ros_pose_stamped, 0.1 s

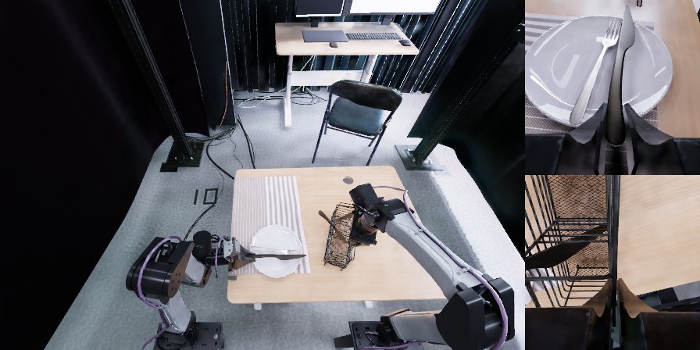R 258 -245 121, 23 -8 -97, -35 -94 0, 5. L 238 112 42, 13 -98 -13, -99 -14 1, 16. Camera -42 60 878, 62 1 -78, 0 -100 -2
right_pose: {position: {x: 0.2584, y: -0.2445, z: 0.1210}, orientation: {x: 0.976, y: -0.179, z: 0.120, w: 0.021}}
right_gripper: {position: 0.0046}
left_pose: {position: {x: 0.2376, y: 0.1124, z: 0.0419}, orientation: {x: 0.571, y: -0.491, z: 0.493, w: 0.437}}
left_gripper: {position: 0.0164}

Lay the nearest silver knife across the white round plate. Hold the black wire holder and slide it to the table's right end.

right_gripper: {position: 0.0000}
left_pose: {position: {x: 0.2345, y: 0.1124, z: 0.0433}, orientation: {x: 0.565, y: -0.493, z: 0.491, w: 0.443}}
left_gripper: {position: 0.0371}
